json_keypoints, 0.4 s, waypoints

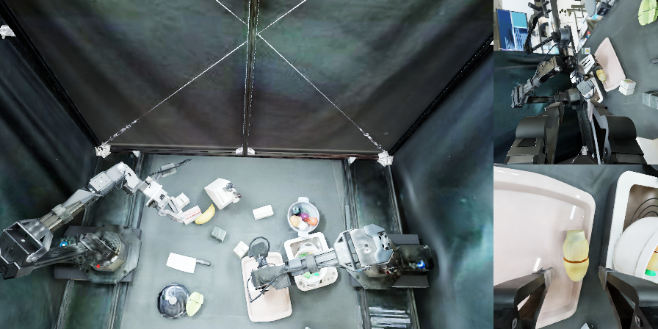R -78 -125 49, 13 -36 -92, 29 -88 38, 56. L 56 186 294, -47 -80 -37, 19 32 -93, 31. Camera -226 18 1241, 44 -2 -90, 2 -100 3
{"right": {"points": [-93.8, -81.8, 160.0, -89.4, -92.2, 34.6, -67.3, -158.5, 63.8]}, "left": {"points": [112.2, 282.0, 338.5, 60.9, 194.3, 269.7, 50.9, 177.8, 317.4]}}

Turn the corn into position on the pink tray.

{"right": {"points": [-93.9, -85.7, 141.2, -88.7, -99.4, 16.3, -66.5, -164.7, 47.2]}, "left": {"points": [112.1, 282.1, 338.5, 60.7, 194.3, 270.0, 51.0, 178.0, 316.6]}}
